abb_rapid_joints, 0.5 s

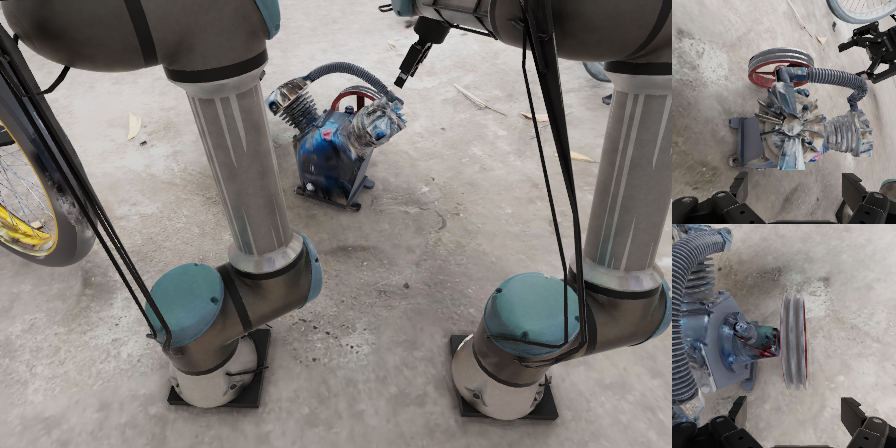R joints -75 -110 -85 -70 112 -230, 632 -108 237, -2 38 -93, 92 -37 -17, 88. L joints -57 -99 -93 -110 54 -116, 513 230 281, -4 -73 -68, -33 -63 70, 88. Camera -338 5 751, 69 4 -72, 4 -100 -2
T_ROB_R: MoveAbsJ [-74.5,-110.2,-84.8,-69.9,111.8,-229.8], vmax, fine, tool0;
T_ROB_R: g_MoveTo 87.6;
T_ROB_L: MoveAbsJ [-57.4,-99.1,-93.3,-109.6,53.5,-116.3], vmax, fine, tool0;
T_ROB_L: g_MoveTo 87.6;

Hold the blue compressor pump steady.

T_ROB_R: MoveAbsJ [-74.7,-113.1,-83.4,-69.5,113.1,-233.2], vmax, fine, tool0;
